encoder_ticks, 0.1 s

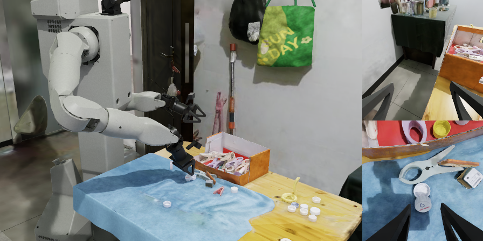R joints -57 -56 92 104 -64 -40 -2, 518 -146 47, 28 36 -89, 80 -61 0, 46. L joints -31 3 2 -127 3 25 0, 450 248 155, 95 2 -32, 1 -100 -1, 90. Camera 1060 -1711 889, -32 88 -34, 94 35 0
1403,1414,3100,3227,1315,1595,2023,46,1700,2083,2074,604,2083,2337,2042,90

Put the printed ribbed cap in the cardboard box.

1408,1421,3106,3215,1318,1600,2030,47,1700,2082,2071,602,2081,2339,2041,89
